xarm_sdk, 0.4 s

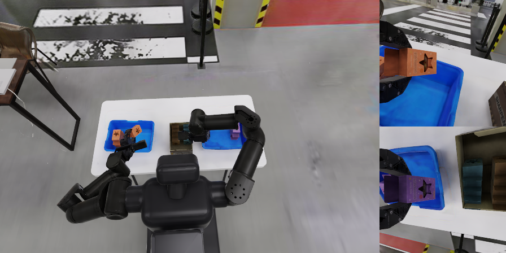R 435 -177 213, 50 -26 -82, 86 1 52, 50. L 471 297 162, 81 -1 -58, -56 -25 -79, 50. Camera -140 -38 1397, 46 -3 -89, -5 -100 1
right.set_servo_cartesian([435.0, -177.5, 212.6, 148.0, 13.4, 82.7])
right.set_gripper_position(408)
left.set_servo_cartesian([470.6, 297.0, 161.8, -126.4, -12.0, -81.6])
left.set_gripper_position(409)

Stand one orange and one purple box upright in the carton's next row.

right.set_servo_cartesian([429.0, -146.8, 210.9, 154.2, 22.7, 99.3])
right.set_gripper_position(371)
left.set_servo_cartesian([471.9, 277.5, 166.6, -126.0, -1.1, -89.2])
left.set_gripper_position(371)
